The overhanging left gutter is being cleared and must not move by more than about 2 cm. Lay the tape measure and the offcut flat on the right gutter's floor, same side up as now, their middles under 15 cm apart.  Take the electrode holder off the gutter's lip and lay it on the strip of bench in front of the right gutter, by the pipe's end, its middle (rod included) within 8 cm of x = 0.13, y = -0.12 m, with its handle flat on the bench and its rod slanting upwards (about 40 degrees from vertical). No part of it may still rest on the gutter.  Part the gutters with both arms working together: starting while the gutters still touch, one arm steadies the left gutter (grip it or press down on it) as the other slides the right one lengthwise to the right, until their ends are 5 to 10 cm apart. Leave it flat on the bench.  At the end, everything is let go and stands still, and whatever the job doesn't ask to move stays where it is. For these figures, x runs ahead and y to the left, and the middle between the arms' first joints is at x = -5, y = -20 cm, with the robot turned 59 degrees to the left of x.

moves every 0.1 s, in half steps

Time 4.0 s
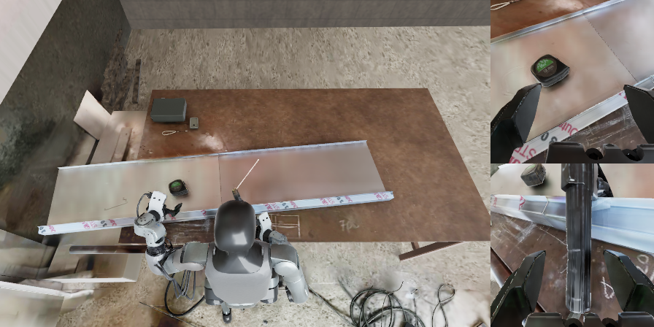C560 R502773335432545558573544552056e547750266 L430743350533557575592498461082e423744288

R495510507
R497512508
R497510508e507502509
R497510508e507500509
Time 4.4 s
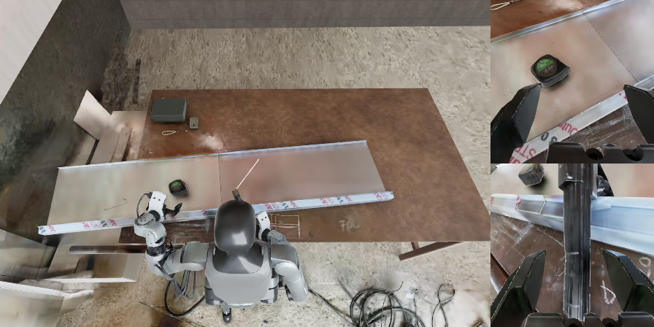C560 R501775336432545558574544552056e547751267 L430743350533557575592498461082e423744288

R497508506
R495508505
R495508505
R495508505
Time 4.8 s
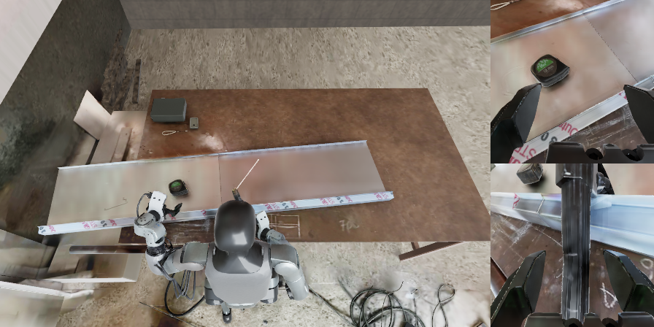C560 R500776337432546558574544552056e547751268 L430743350533557575592498461082e423744288

R495508505
R495508505
R497508508
R499508506
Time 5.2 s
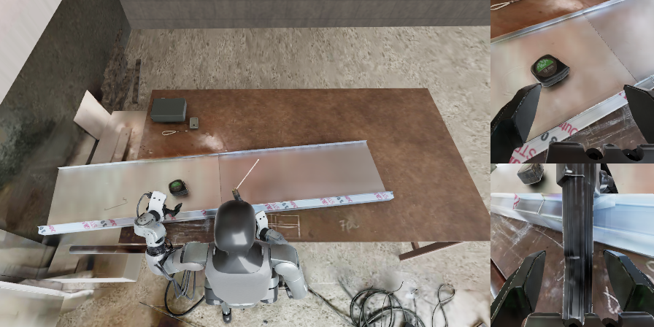C560 R499777337432545557573545552056e547752269 L430743350533557575592498461082e423744288

R501506506502500498460
R502504504502500498460
R502502502502500498460
R502502502500500498474
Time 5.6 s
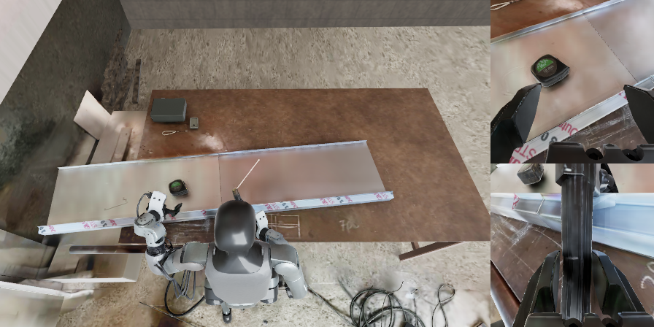C560 R499777338432545557573545552027e547752269 L430743350533557575592498461082e423744288

R502502502500500496474
R502502502500500498474
hold
hold
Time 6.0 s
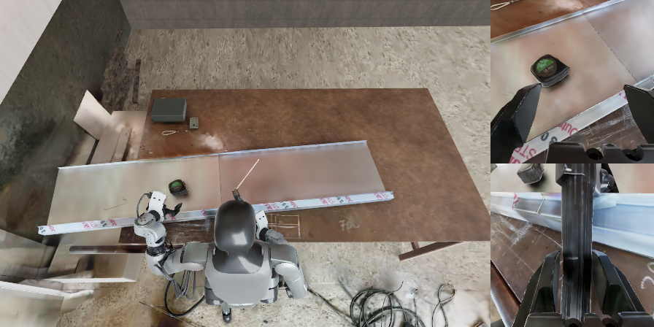C560 R499777338431545557573544552027e546752269 L430743350533557575592498461082e424745288

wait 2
R500494502 L499506510502496498500
R500488502 L498514520504494498500
R498482504 L497518528506492499500
R499476506 L495518530506490501500
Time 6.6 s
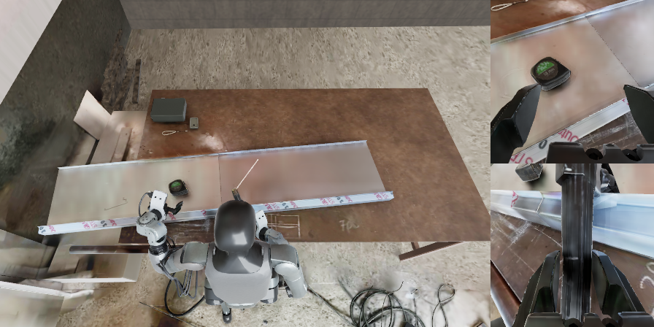C560 R499777337432548556574543552027e546752270 L430746353532555578593497464082e426747289

R497474506 L495516526504492500500
R497468510504502504490 L495516524504492500500e509510505
R492462515505500505490 L495516526506490501500e512512503
R488458519507500507490 L501516528506492497500
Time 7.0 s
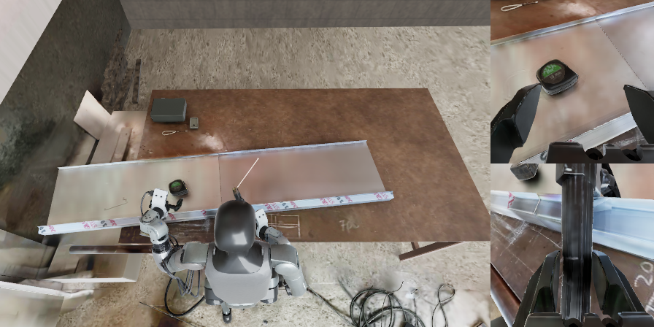C560 R500776339435550556576542550027e546753272 L429749357527552581595498470082e428749291

R486456518507498509490 L501518530506492497500
R486460515507498509490 L499514526506494499500
R488456517507498509490 L499514526506494501500
R486450516507498509490 L497514526506492501500
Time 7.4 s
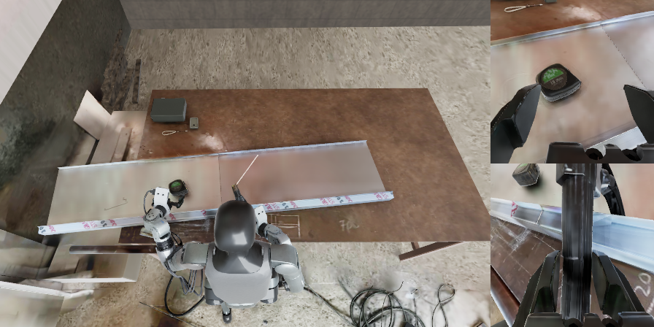C560 R499772341435550556576542550027e545754275 L429752362524549584597496474082e431752293

R484446518507498509490 L497516530506492501500
R484446518507498507490 L497516530508492499500
R486454515505498507490 L497512526506492501500
R495456507509494505490e513500526 L499512526506492501500
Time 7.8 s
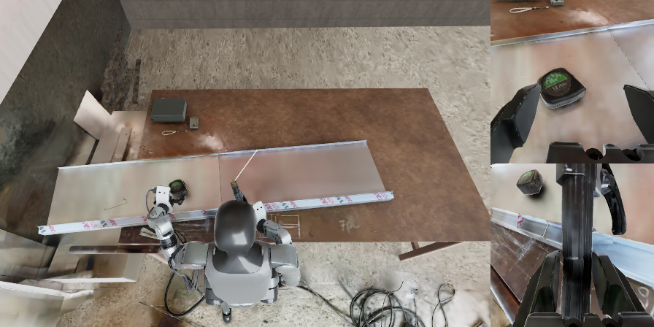C560 R498767343435550556576542550027e543756280 L428755366520546586598495479082e435755295

R504456502512490501490e528494521 L497512528506492501500
R506452499514486500490 L499516530506492501500
R504446498516486502490 L498516532506490501500
R504456498514488502490 L499510526506492501500
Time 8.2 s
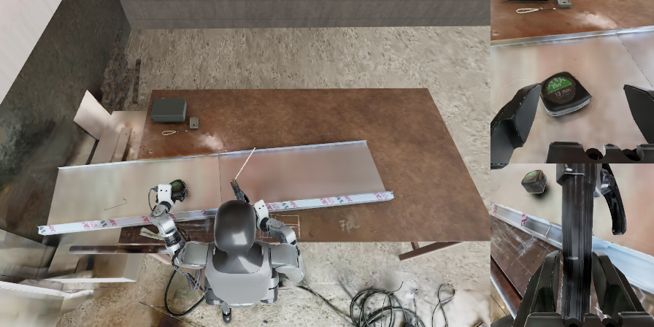C560 R500763343433551555574537556027e548755283 L428758371516544588599495485082e439756297

R509466495514486500490 L499510526506492501500
R513472493517484496490e554474502 L499510528506490503500
R517476494519482494490e565466495 L500514532506488503500
R511474495518482498490 L501512530504488502500
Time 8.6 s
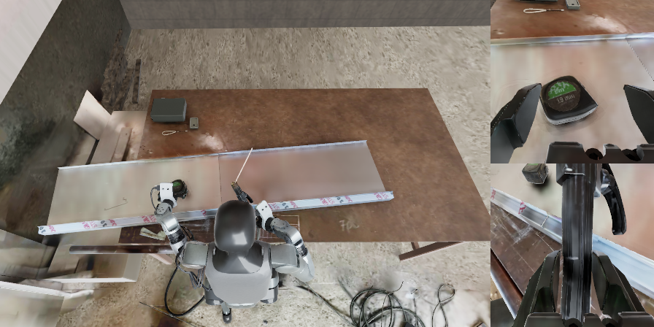C560 R504762341433553552572529564027e556751283 L427761375510542590600494492082e443758299

R509474493518480500490 L501512528502488502500
R517478494519478494490 L501510526502488502500
R527480497521480490490 L501510528502486502500
R516478502519486496490 L502504520502490504500
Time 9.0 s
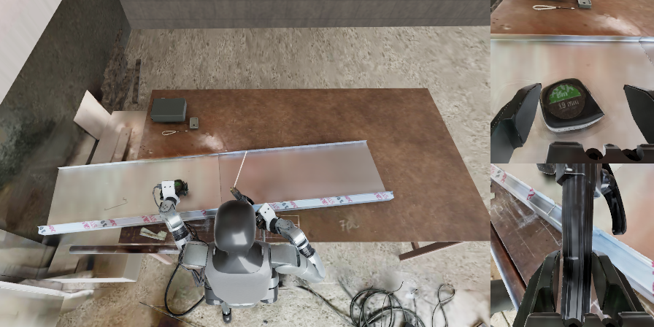C560 R507762338430554546565523573027e562746281 L426764379503543590600494500082e446758302

R520480502519486494490e533464490 L504502519500490504500
R524482503521484492490e535458490 L504500517498490504500
R530486499521482488490 L506502519498488502500
R518480502519486494490 L504502515498492504500
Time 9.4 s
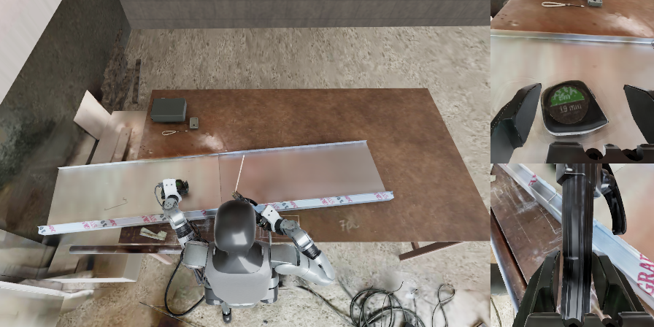C560 R512763336429556543559514580027e568738278 L425766382494545589600495509082e449758304

R520482504519484492490 L505500511496492504500
R526484503519484490490 L505498511496492504500
R532488502520484486490 L507496511496490504500
R530488503519484488490 L507494511496492504500
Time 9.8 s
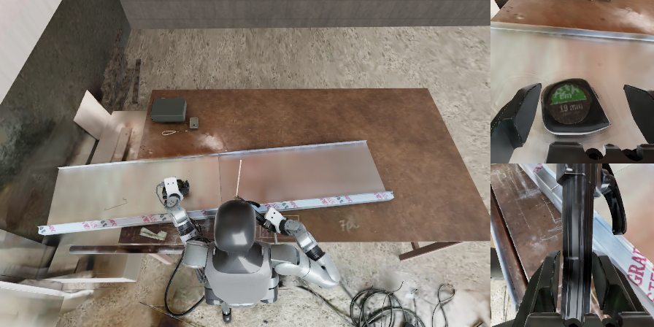C560 R516763334429558539552506585027e570734276 L425768383488548587599497515082e450758306

R530488503520484486490 L507494509496492504500
R532490504520484486490e515464492 L507492507496492504500
R534492502520484484490e515464492 L507490505496492504500
R534492504520484486490 L507488507495492505500
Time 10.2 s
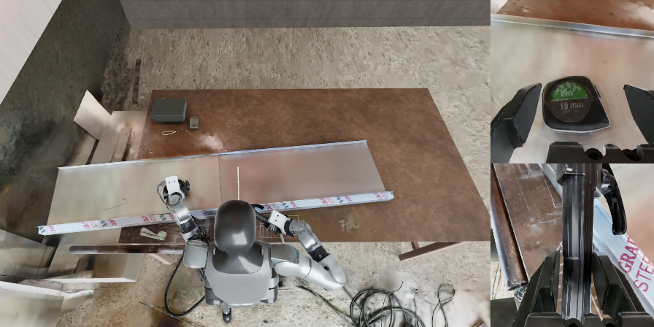C560 R521764332431562537545497589027e572729274 L424769383482552583598499522082e452758308

R521488507517490492490 L507488507498496504500
R523490507515490490490 L509488507498496504500
R528492505516488488490 L507488505498496504500
R534498504516486484490 L507486505497494506500
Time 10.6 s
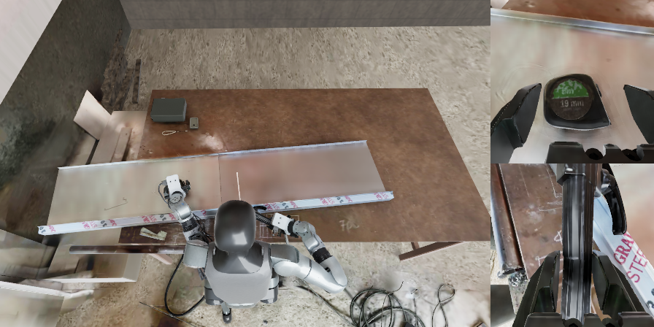C560 R525765331432564536539490592027e573727272 L424769382478555580597501526082e453757310

R536498504516486484490 L507488505496494504500
R530494505514488485490 L509486507498496504500
R530494503514488485490 L507486505498496504500
R532496504514488485490 L507488505498496504500
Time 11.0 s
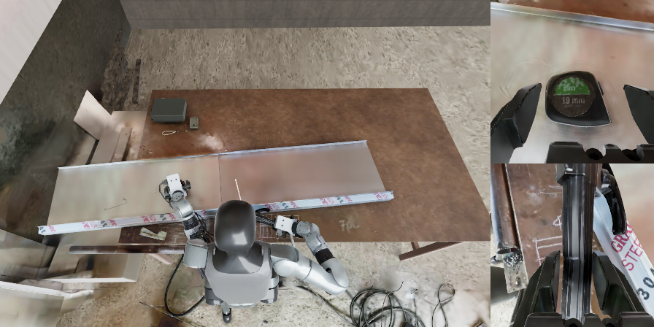C560 R530767330435568534532484593027e573725271 L424769382474558577595503530082e454756311

R536500502514486484490 L509486505496494504500
R538500504514488484490 L509486505496494504500
R534498504514488485490 L509488505496494504500
R534500504514488485490 L507488505498496504500
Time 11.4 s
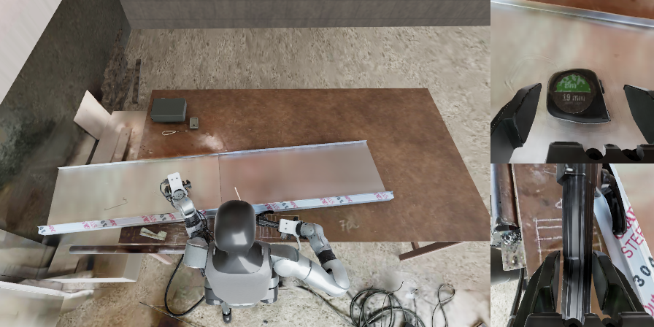C560 R535769328438572533524477594027e573724270 L424769382470561573594505534082e455756314

R536500504512488483490 L507488505497496506500
R538502504512488483490 L507490505495496505500
R538502504512488483490 L509490505496494504500
R538500504512490483490 L509490505496494504500
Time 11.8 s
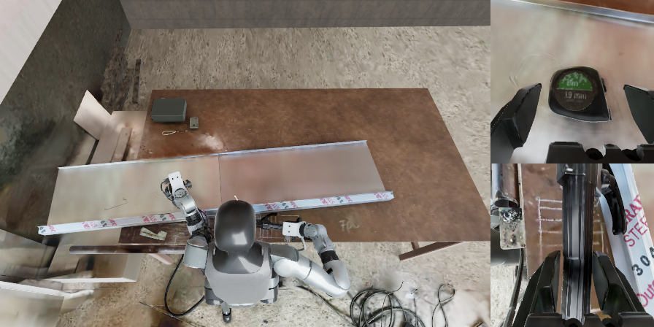C560 R540772327442575532516472595027e573723269 L424769381466564569592508538082e456755315

R538502502512490483490 L507490505496496504500
R538504504512490483490 L507488505496496504500
R538506504512490483490 L507488507496496504500e522488519
R538506504512490483490 L507488507496494504500e524488519
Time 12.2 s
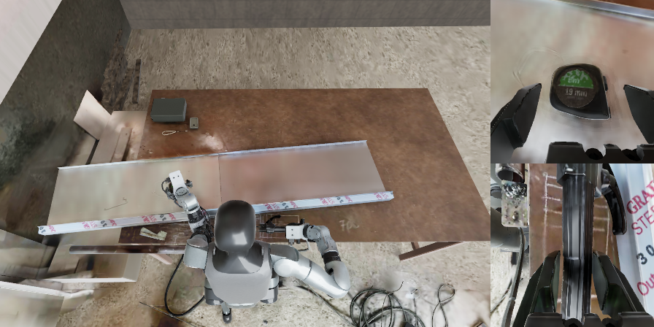C560 R545774325447579531507468594027e573723269 L424770381463567565590510542082e458754317

R536506506512490485490 L505490505495494505500
R531502508512492487490 L502488504497496506500
R523506509509496491490 L505492505
R515508508507498495490 L507490509502500502500
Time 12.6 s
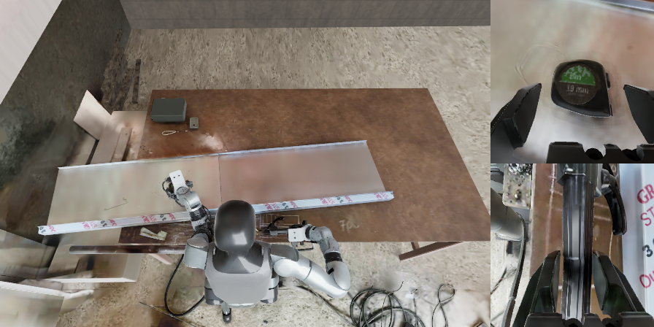C560 R548777325450581531501464593027e573723269 L424771380460568561589513544082e459753319

R511512509504500496490 L507490509
R511510509 L507490509502500504500
R511508507 L507488511e521492510
R511508507504500496490 L507488511e521492510
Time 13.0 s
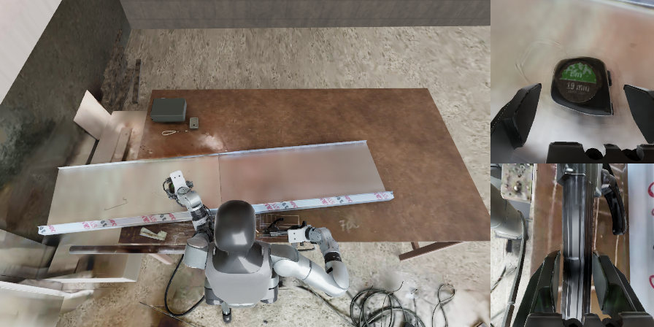C560 R549780325451581531500464593027e573725270 L424772380459569559588514545082e461752319

R511506509506500497490 L505488511502500504500
R511504509506500497490 L501486508
R511502509 L507486511
R509502509 L507484511
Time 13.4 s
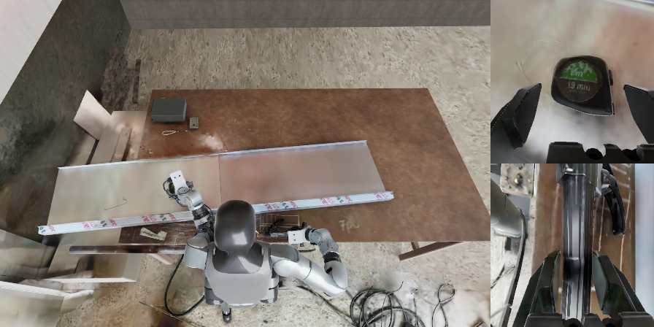C560 R550783325451582532499463593027e572726270 L424772380458570558588515546082e463752320

R509500509 L509486513
R509500507 L509486513504502502500
R511500509504500498490 L507488511e517492508
R511500509 L504494504e517492508
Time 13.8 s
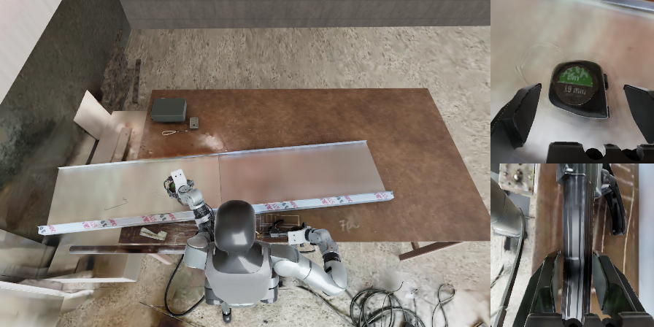C560 R550784325451581532498463593027e572727271 L425771381458568560588515545082e464751320

R511500509 L500500500498498502500
R509500507 L496500498
R511502507504500496490 L500502500
R511504507
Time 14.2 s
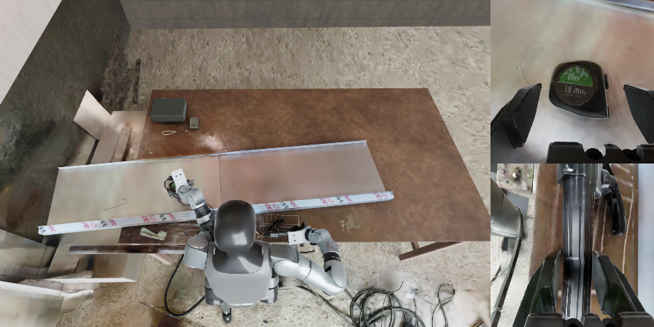C560 R550785325450581532498462592027e572728271 L424771381457568559587516546082e465751321

R513508506
R514510504500504496490 L502502500
R516510502498506496490 Le514494504
R516508498497506494490 Le514494504
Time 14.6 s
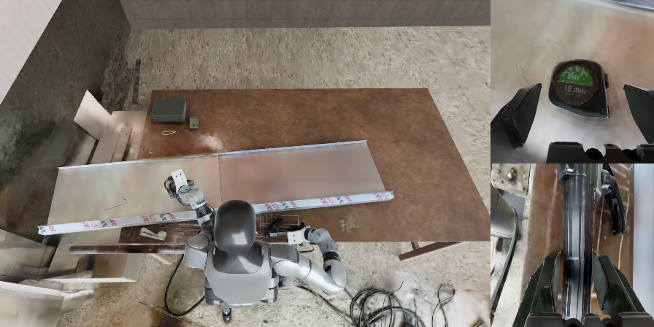C560 R549784326449579534496459591027e572728272 L425771381457569559587515546082e466750321

R516508498497506494490
R518508498495506493490 L496500500
R518508498495506495490
R519510496495506495490
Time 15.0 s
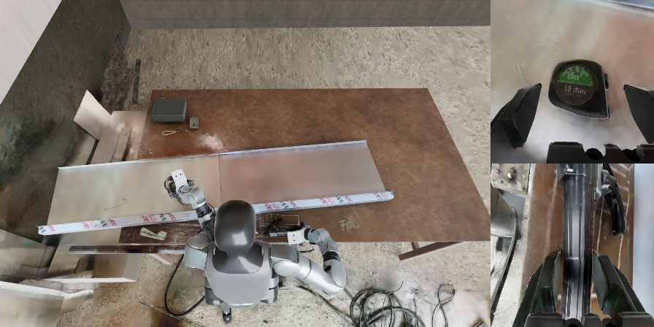C560 R549784326449579534496459591027e572728272 L424771381457569558587516546082e467750321

R519508496496506496490
R518508498496506496490
R518508498496506496490
R517508496495506495490
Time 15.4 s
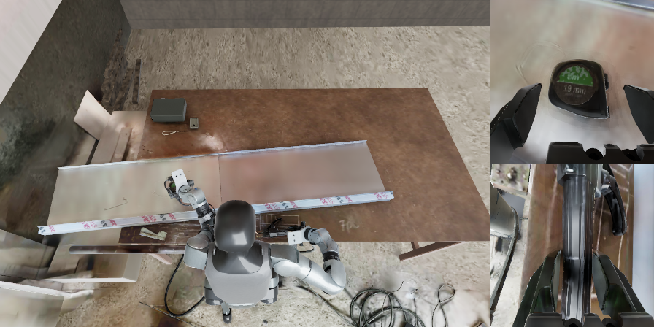C560 R549784326449579534496458591027e572728272 L424771381457569558587516546082e467750321

R519508496495506493490
R518508498495506493490
R518508498495508493490
R519510496495508493490 Le527486509
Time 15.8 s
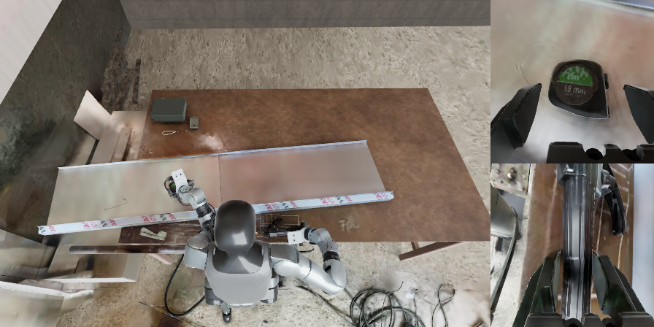C560 R549784326449579534496459591027e572728272 L424771381457568559587515546082e468749322

R521508496495506495490 Le550470516
R521508496495506495490 L495502495e562456523
R519508496496506496490 L485506488495496505500
R519508496495506495490 L493508491496500504500
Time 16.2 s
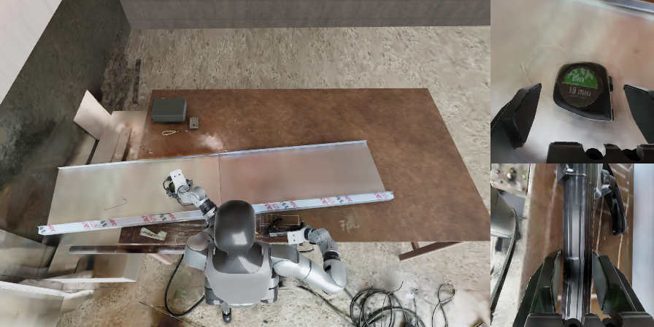C560 R549784326449579534496458591027e572729272 L422771380454568557586516549082e475745324

R519508496495506495490 L512504503
R519508496495506495490 L517500510500506498500
R519508496495506493490 L515498508
R519508496495506493490 L511500505
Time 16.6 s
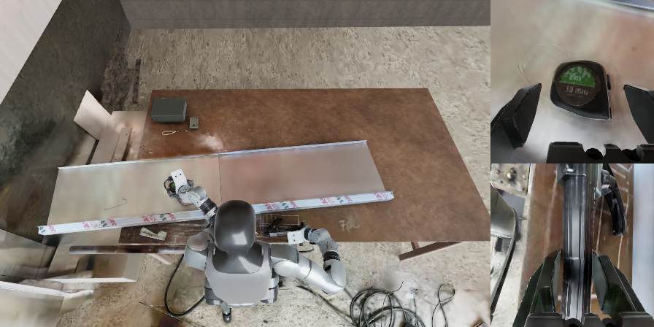C560 R549784326449579534495458591027e572729272 L424771381456568558587516547082e476744324

R519508496495506493490 L506500503
R521508496495508493490
R521508496495508493490
R521508496495508495490
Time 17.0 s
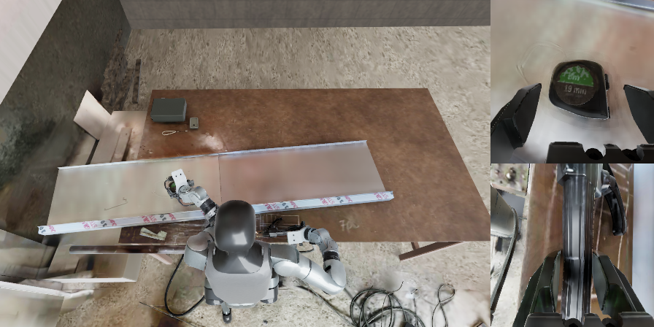C560 R548784326449579534496458591027e572728272 L424771381456568558587516547082e476744325

R521508496495506495490
R519508496495506495490
R519508496495506495490
R510502497498504498514 L496510498493498495500
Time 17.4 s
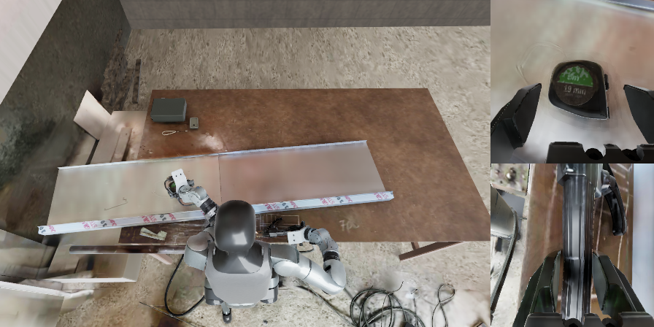C560 R548784326449579534496458591027e572728272 L424771381456569558587516547082e476744325

R502498498500500500500 L491520495485496492500
R504494496500500500509 L489532493487496492500
R512494487 L491538491493498495500
R514494487 L495526495
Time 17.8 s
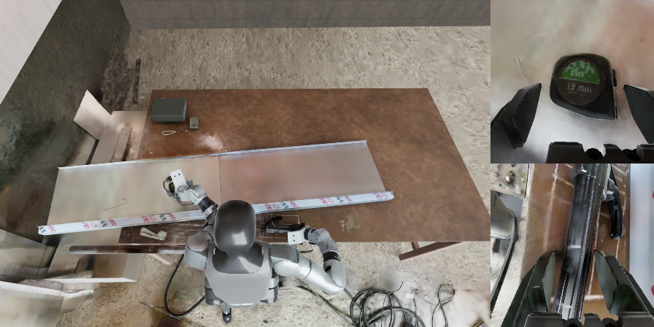C560 R548784326448578535496457590037e572728271 L423775381457573553587516547082e474743326

R521486492496502496510 L493526495
R525474495498502498510 L491528495502500498500
R525472497500502498506 L493528493
R515464508502502500514 L494520497503500492500
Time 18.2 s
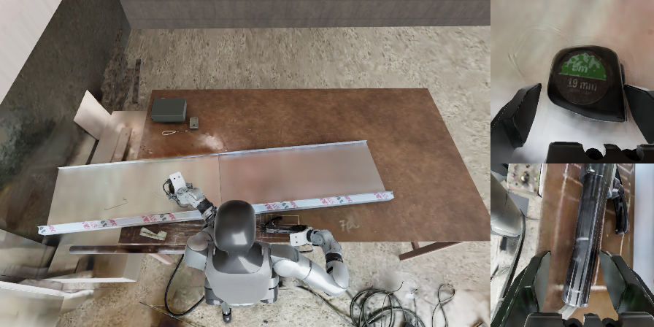C560 R550782323449580532495460591049e573725270 L422779380458573554587515547082e473745325

R508462515502504500513 L498516498505498491500
R504456517500504500508 L500518498505498489500
R504456519 L502518498505500489500
R504456519 L498518498505500489500
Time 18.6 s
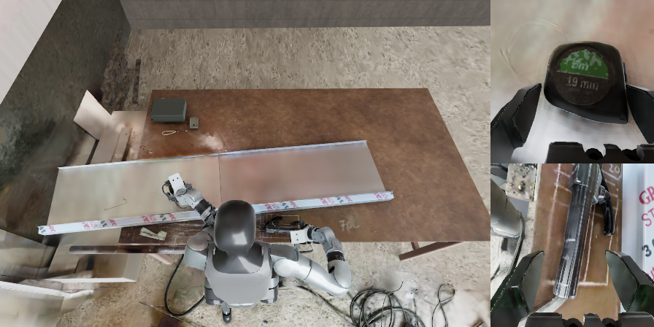C560 R550776325449580531495461592059e574722270 L422781380462574556587509548082e472745325

R504456519500502500500 L498518498505500489500
R504456517 L500518498508500487500
R504460517 L500514498505498489500
R501466522500502500500 L500510498503498492500
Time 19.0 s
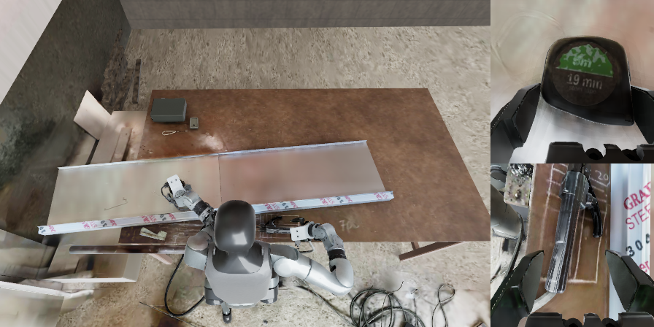C560 R549771326448580530495462592059e575719271 L422783380467574558588502548082e471746325

R497470530498502500500 L498506498
R494474534494502499500
R492476531492502501500
R493478529492502501500
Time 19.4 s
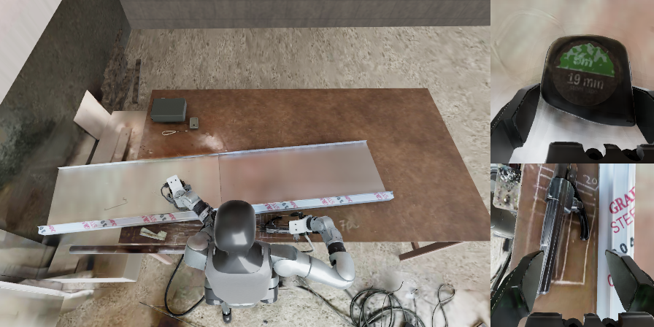C560 R548768330449581528494464593059e576717275 L422783380467575558588501548082e470746325

R491478529492502503500
R491478529492502503500
R491478527492502501500
R495484528490504497500 L500502498500500500460
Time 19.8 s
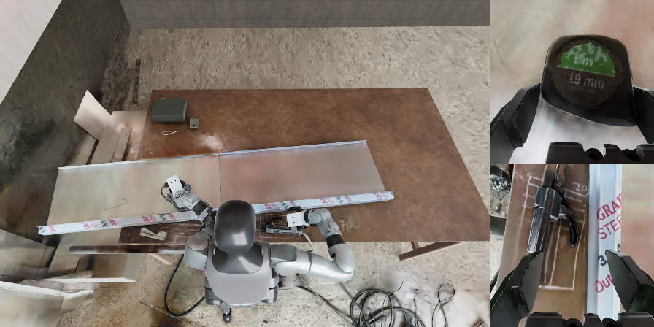C560 R545765336447582524494469595059e577716282 L422784380468575558588500548079e470746325

R495488530489504495500 L500502498500500500460
R492490531487504492500 L500500498500500502460
R495494530485506492500 L500500498500500502460
R497496528485506490500 L500500500500500502460
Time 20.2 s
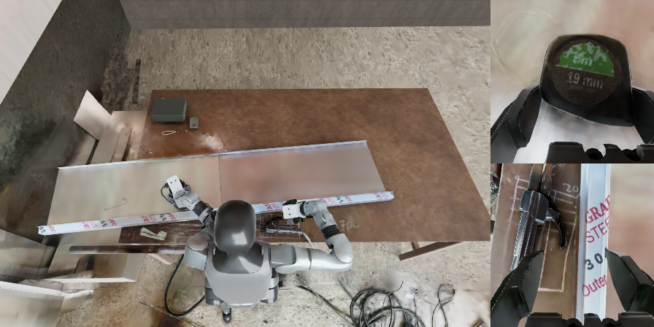C560 R542763341451585519492474596059e577716289 L422784380468574558588500548077e470746325

R497496526485506490500
R499502526484508486500
R503508529482508482500
R507514529481508476500
